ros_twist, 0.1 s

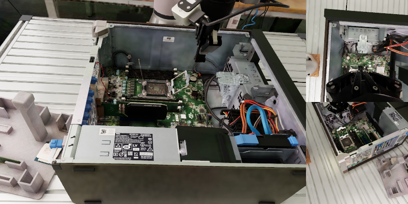R 344 46 157, 1 0 -100, 100 6 1, 1. Camera 810 -105 492, -67 7 -73, 2 100 8

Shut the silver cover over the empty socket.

twist: {linear: {x: -0.009, y: 0.011, z: -0.023}, angular: {x: 0.01, y: -0.02, z: -0.04}}
gripper: {position: 0.000}
